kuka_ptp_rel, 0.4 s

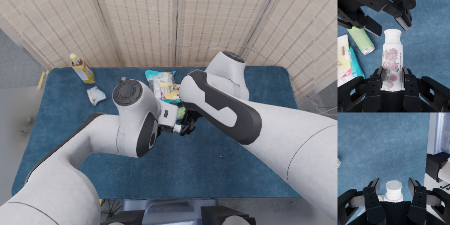R joints 9 0 6 -133 29 117 57, 412 -47 215, -30 37 -88, -91 18 38, 50. L joints -17 -12 -8 -147 -16 144 49, 425 36 223, 10 -20 -98, -95 27 -15, 29. Camera 195 17 894, 38 -1 -92, -5 -100 0

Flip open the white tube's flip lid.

R: PTP_REL {A1 0.22, A2 0.30, A3 0.27, A4 -0.41, A5 0.25, A6 1.04, A7 0.02}
R: GRIP(9.8)
L: GRIP(0.0)
